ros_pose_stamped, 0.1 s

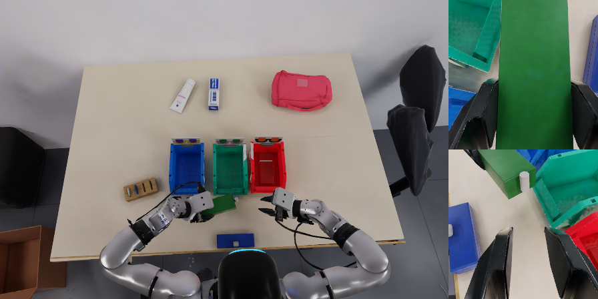R 251 -80 130, 22 83 -51, 96 -27 -3, 27. L 248 87 91, 20 -64 -74, -96 -27 -3, 47. Camera 33 38 1035, 41 0 -91, 0 -100 0
right_pose: {position: {x: 0.2511, y: -0.0801, z: 0.1301}, orientation: {x: -0.699, y: -0.519, z: -0.386, w: 0.307}}
right_gripper: {position: 0.0268}
left_pose: {position: {x: 0.2482, y: 0.0866, z: 0.0909}, orientation: {x: 0.741, y: -0.566, z: 0.296, w: 0.208}}
left_gripper: {position: 0.0470}

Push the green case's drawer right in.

right_pose: {position: {x: 0.2506, y: -0.0876, z: 0.1236}, orientation: {x: -0.715, y: -0.508, z: -0.374, w: 0.303}}
right_gripper: {position: 0.0269}
left_pose: {position: {x: 0.2664, y: 0.0696, z: 0.0906}, orientation: {x: 0.799, y: -0.462, z: 0.343, w: 0.175}}
left_gripper: {position: 0.0036}
